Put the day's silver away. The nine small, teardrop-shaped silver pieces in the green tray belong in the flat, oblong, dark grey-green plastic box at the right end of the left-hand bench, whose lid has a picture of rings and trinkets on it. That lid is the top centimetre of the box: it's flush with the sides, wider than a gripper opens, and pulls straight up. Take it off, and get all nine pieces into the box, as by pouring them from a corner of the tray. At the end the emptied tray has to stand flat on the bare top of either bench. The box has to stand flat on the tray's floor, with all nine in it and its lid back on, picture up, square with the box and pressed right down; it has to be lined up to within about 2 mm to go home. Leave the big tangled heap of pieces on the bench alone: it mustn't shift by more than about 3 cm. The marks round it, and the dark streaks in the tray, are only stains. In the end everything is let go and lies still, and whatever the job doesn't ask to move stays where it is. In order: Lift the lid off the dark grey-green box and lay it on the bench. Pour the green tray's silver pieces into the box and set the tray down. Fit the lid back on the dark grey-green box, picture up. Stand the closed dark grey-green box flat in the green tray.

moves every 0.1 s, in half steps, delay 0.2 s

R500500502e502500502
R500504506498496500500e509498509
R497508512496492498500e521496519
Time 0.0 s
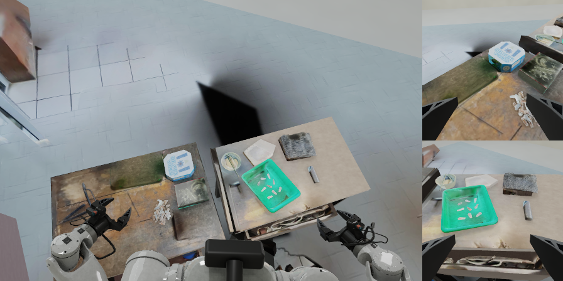C561 R623760311472558577594502533089e617691194 L422757322537557574590500456090e448742217

R495512518494488496500e530494528
R493516522492484495500e538490539
R490520527492482493500e545490549
R488522533491478491500e550488559
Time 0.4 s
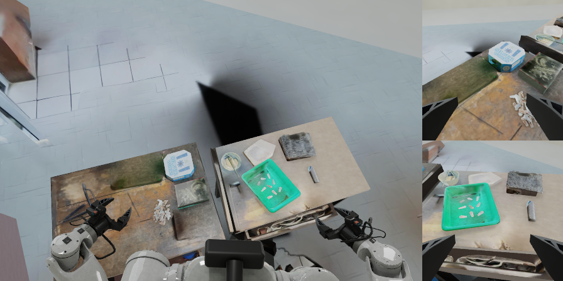C561 R622762314468560573592501539089e621690198 L422757322537557574590500456090e448742217

R483524541491474491500e553488574
R479526547489472491500e552488586
R472530552489470489500e550490596
R464530558489468489500e545490605
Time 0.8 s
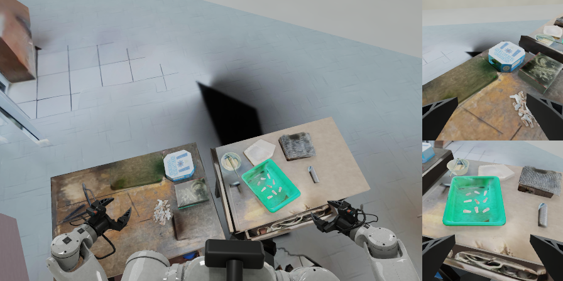C561 R619766321460566563585500553089e631688211 L422757322537557574590500456090e448742217

R456532559489466489500e538492615
R448532563491466489500e528494622
R437534566491464489500e517496629
R425534567491462489500e507500635
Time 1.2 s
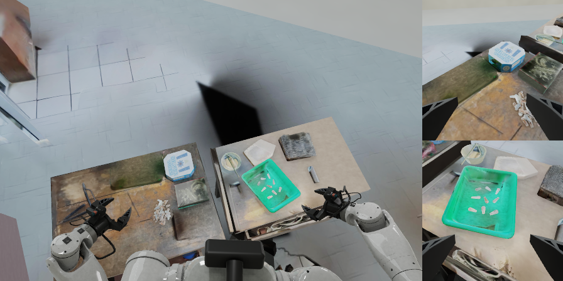C561 R612772333453574548570499571089e639687233 L422757322537557574590500456090e448742217

R411532568493462489500e493506636
R402532564493462489500e479506635
R394532557493462489500e467506634
R384532552495464490500e453510629
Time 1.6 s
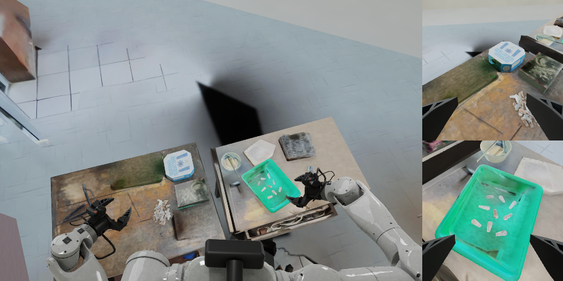C561 R598778345449579533553499585089e641687256 L422757322537557574590500456090e448742217

R375532544497464492500e442514622
R367530535497462492500e432518614
R364528527496464494500e423520605
R358524521498466496500e418518595
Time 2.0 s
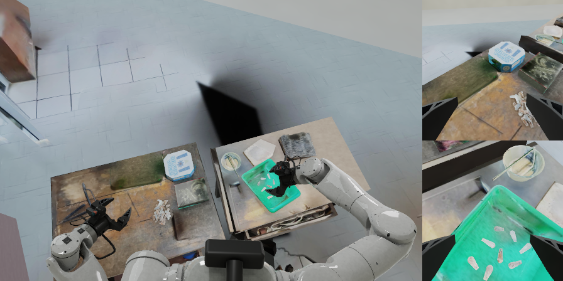C561 R572785357448584514526499597089e630689284 L422757322537557574590500456090e448742217

R359522511498468496500e414518582
R362518501498470496500e413518570
R368514495500472498500e416518557
R377510488500474500500e419516547
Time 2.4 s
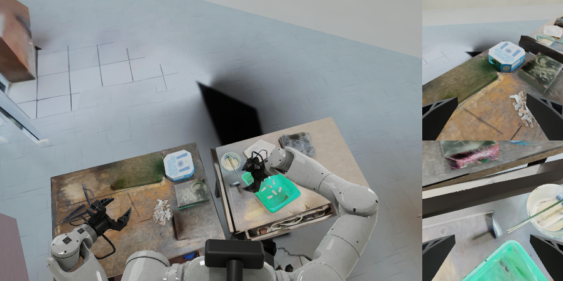C561 R544789360449586501503500600089e614692303 L422757322537557574590500456090e448742217

R387510482500478500500e425514537
R401506481500480500500e432512530
R417506480500484500500e440510522
R433504484500488500500e453508515
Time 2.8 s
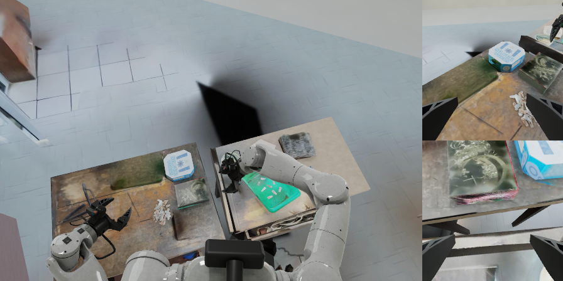C561 R520791358451587492485500599089e598695312 L422757322537557574590500456090e448742217

R451502487500490500500e465508510
R470502492e480506505
R488500497e492502501
hold
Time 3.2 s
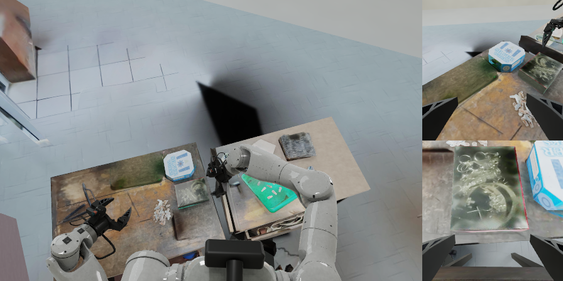C561 R508792355451587488477500597089e590697315 L422757322537557574590500456090e448742217

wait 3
L506500506500502500500e498500504
L519502521502508500500e489502511
L539504543502516498500e476506524
L558506560502524498500e465508538
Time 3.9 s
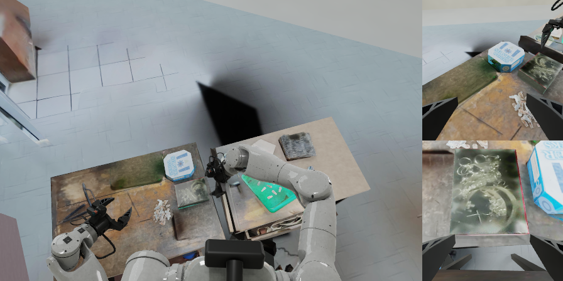C561 R508792355451587488477500597089e589697315 L423757323538557573589500454090e447742218

L575508571502530500500e457506547
L591512574502536502500e450504557
L604516571500540504500e446500563
L606524563497542508500e443494568
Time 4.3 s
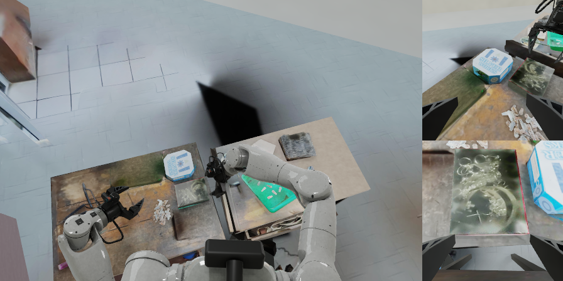C561 R508792355451587488477500597089e589697315 L436759335551556566580500439090e440743226

L603532551495542512500e441488570
L596542536493540518500e441480570
L581552521493540522500e443472568
L562560506490538523500e445468567
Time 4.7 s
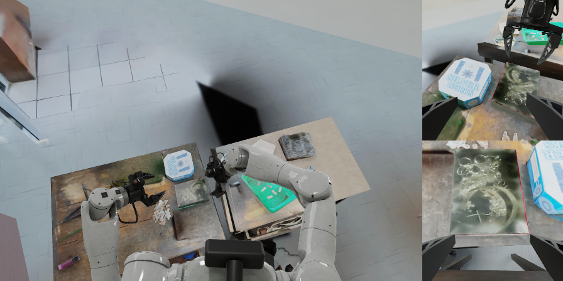C561 R508792355451587488477500597089e589697315 L457766346564561548559501419090e429741239

L538566497488532527500e450464561
L517568489488528529500e454460553
L499566484488524527500e459460545
L483560483488518525500e466462536
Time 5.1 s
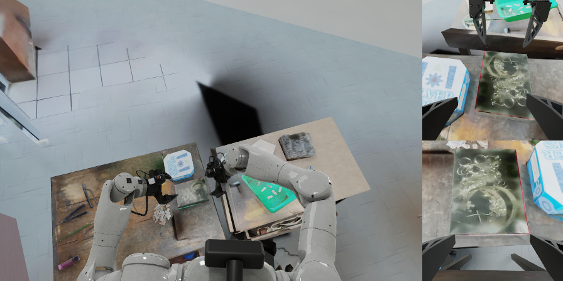C561 R508792355451587488477500597089e589697315 L469779347562574526537503407090e419735251

L475550484491514521500e472468528
L475536486495510518500e481476519
L482520493497504510500e487484509
L492508497e494492504
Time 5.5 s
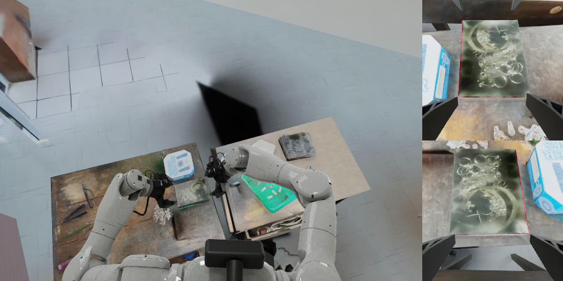C561 R508792355451587488477500597089e589697315 L467790343551585513525500403090e413729258

L496502500
hold
hold
hold
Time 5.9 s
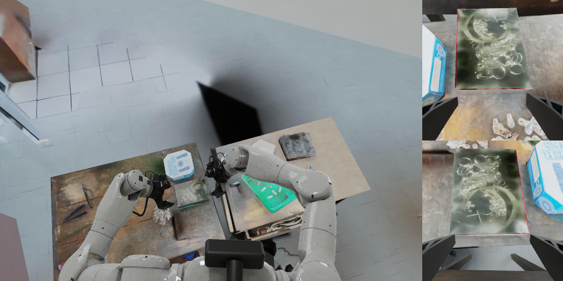C561 R508792355451587488477500597089e589697315 L465792342549586512524500403090e411727259

R498506498500500500481 L502506500
R496512498500500500481 L504512500
R494514498500500500470 L506514500500502500494
R494514498500500500479 L508514501500502500494
R496514496500500500469 L508514501500500500493
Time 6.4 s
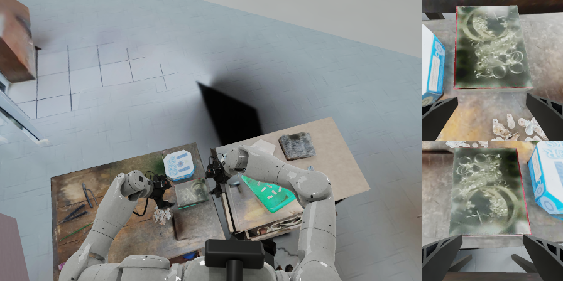C561 R507793354451587488477500597068e588698315 L465793342549586512523500403089e411727259

R496516496500500500478 L510514501
R496516498500498500469 L508514501500500500495e500498504
R494514498500498500479 L508514501e500498506
R492508497500500500489 L508506501
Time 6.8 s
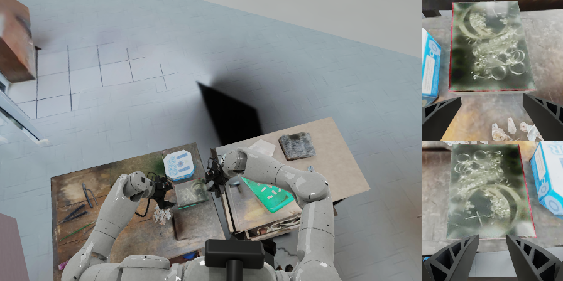C561 R506796354451586488478500597029e587699315 L467796342549587512523500403081e412729259

R490504497 L512502503
R488502497 L514500505
R488500497 L514498503
R490498497 L510498503
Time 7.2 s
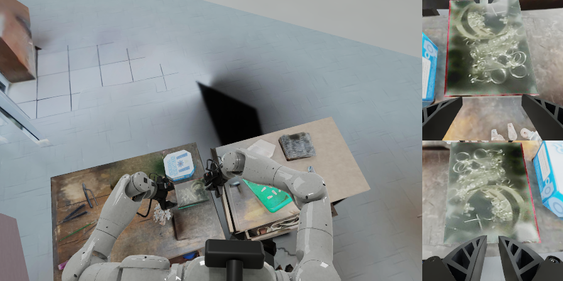C561 R505798353451586488477500597013e586700315 L468798342548587511523500403079e413729260

R490488497 L510488503
R492478497 L510478501
R490468497 L510470503
R490466497 L508468503
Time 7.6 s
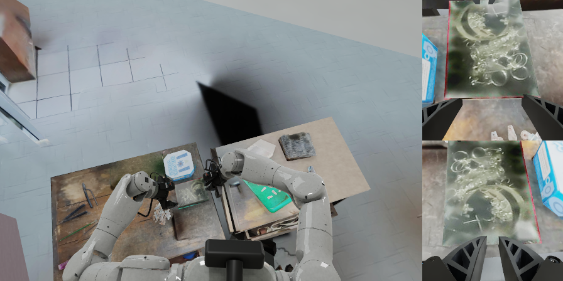C561 R505797353452587489478500598013e586700315 L469797343548587511524500403079e413729261

R490478497 L508478503
R490488497 L508488501
R490492495 L508494501
R490492495 L508494501
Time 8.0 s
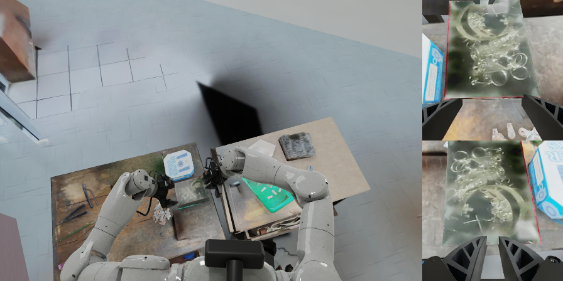C561 R505794353452587489478500598013e587698315 L469793343548587512524500403079e412727261

R490492495 L508496501
R490492495 L508496501
R490492495 L508496501
R492494497 L510494501
R492494497 L510494501
R492494497 L508496501
R492496497 L508496501
R492496497 L510494501
R492496497 L510494501
R492496497 L510494501
R492496497 L510494501
R492496497 L510494501
R492496497 L510494501
R493496485 L511496489
R496496474 L514496477
R498498468 L516496471
R498498468 L516496471
R498500466 L516496469
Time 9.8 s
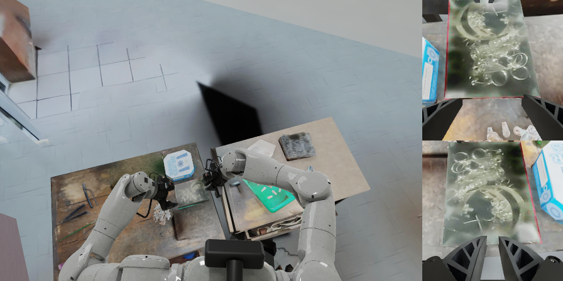C561 R505793351452587489478500598013e589698315 L469793340547587512524500403079e411727259

R498500466 L516496469
R500500466 L516496469
R500500466 L516496469
R500500466 L516496469
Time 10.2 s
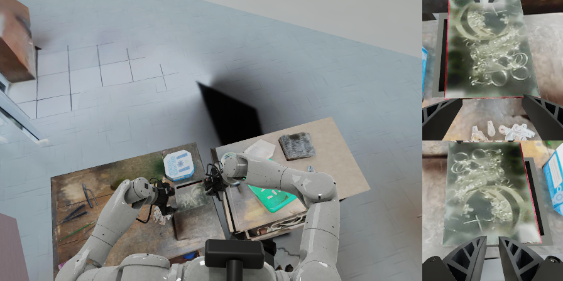C561 R505793345452587489478500598013e593697314 L470794335547587512524500403079e410725254

R500500466 L516496469
R500500466 L516496469
R500500466 L516496469
R500500466 L516496469
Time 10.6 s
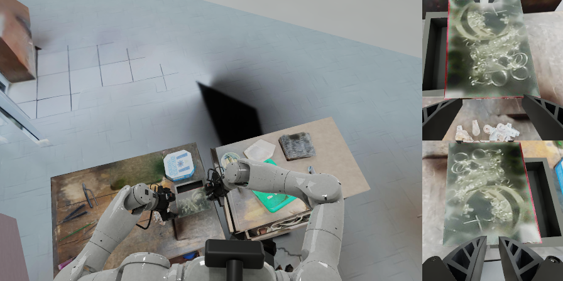C561 R506794340451587489478500598013e596697313 L471794329547587512524500403079e408724250

R500500466 L516496469
R500500466 L516496469
R500500464 L516496467
R500502464 L516496467
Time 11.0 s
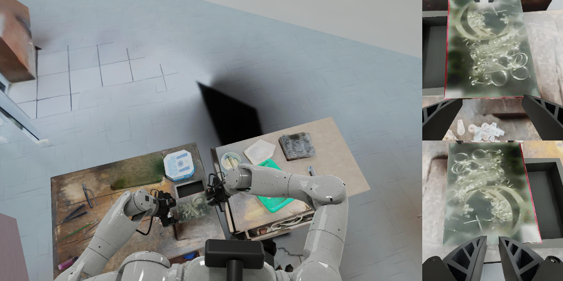C561 R507794334452587489478500598013e599697311 L472794324547587512524500403079e408722245

R500502464 L516496467
R500502466 L516496469
R500502466 L516496469
R500502464 L516496467
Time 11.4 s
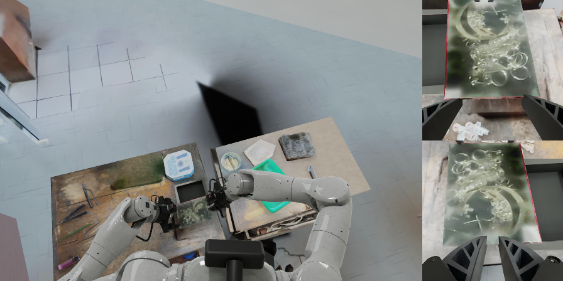C561 R508794328452587489478500598013e602697310 L472794318547587512524500403079e407720240

R500502464 L516494467
R500502464 L516494469
R502502466 L518496469
R502506466 L518500469
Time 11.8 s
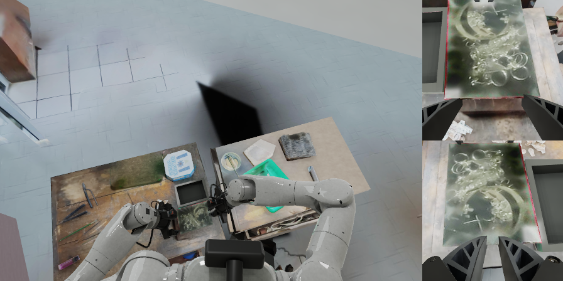C561 R509794323451587489478500598013e604697309 L473795312547588512524500403079e407718236

R500510468 L518504471
R500516474 L516510477
R499522480 L515516483
R499526482 L515520485
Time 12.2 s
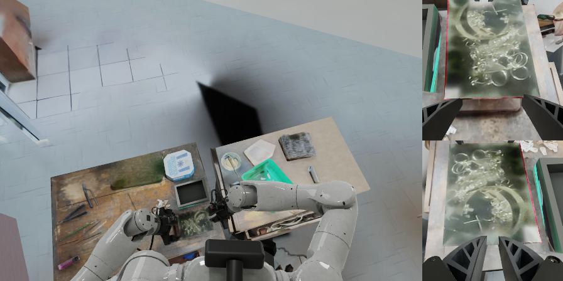C561 R510795318452587489478500598013e606698307 L474796307547588512524500403079e407717232

R497526484 L513522487
R497526486 L513522489
R497528488 L513522491
R497524492 L512516495
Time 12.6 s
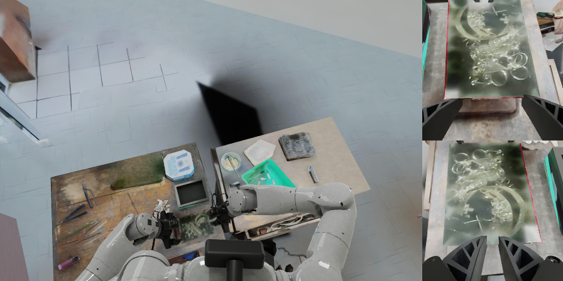C561 R510801315452587489478501598013e606701307 L475801305547587512523500403079e408718231

R496518494 L512512497
R506508498 L500502496
R516500501 L490494495
R520490503 L486486495
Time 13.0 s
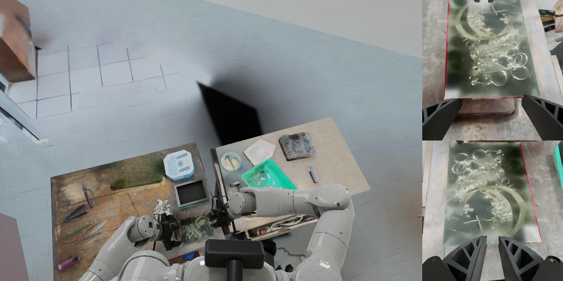C561 R511805314452587489478501598013e605703306 L475805304547587511523500403079e409719230

R524484508 L484480495
R518480507 L490478495
R516480507 L492478495
R514478507502502496506 L494480496
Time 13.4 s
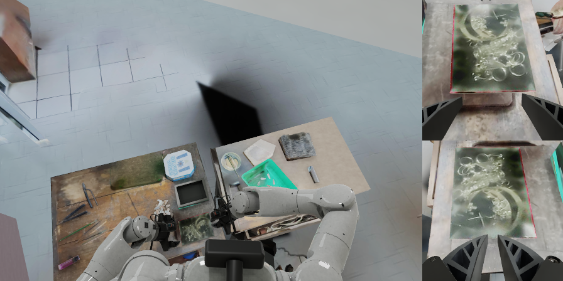C561 R513802314450586488477501597013e608701305 L473802303549587512523500403079e408716229

R512476507502502498506 L494484498
R508476507500500500511 L496488498
R508480507500500498508 L498492498
R506484506 L498494498
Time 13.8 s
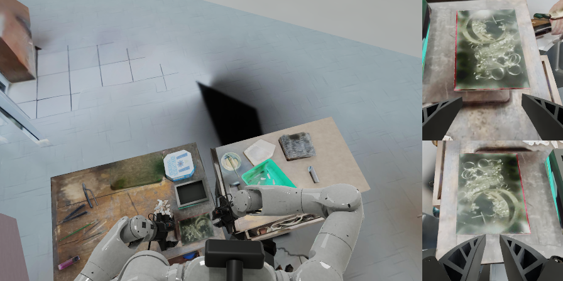C561 R514797314451586488477501597019e610698305 L472798302549587512523500403079e407714227

R506488504502502498508 L498494500
R506488504502502498507 L498494500
R506488506 L498494500
R506490506 L500494498
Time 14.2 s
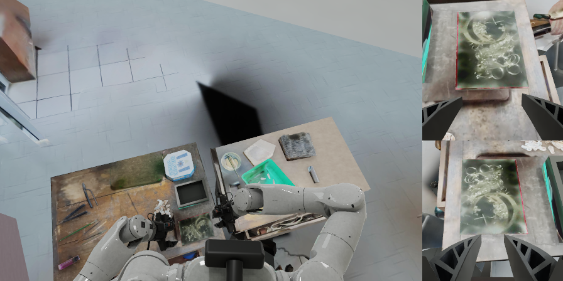C561 R514793314451586488477501597030e611696305 L471797302549587512523500403079e407713227

R508492507500500498508 L500494498
R508492507500500498508 L500496498
R505492508 L498496500
R506494504 L498496500
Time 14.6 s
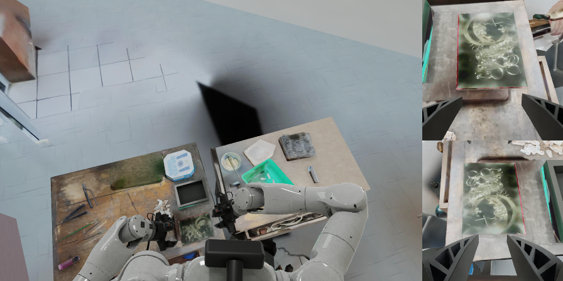C561 R514791314451586488477501597036e611695304 L471796302549587512523500403079e407713227

R506494504 L500496500
R508494505 L500496498
R506496506
R506498506500502500507 L500496500
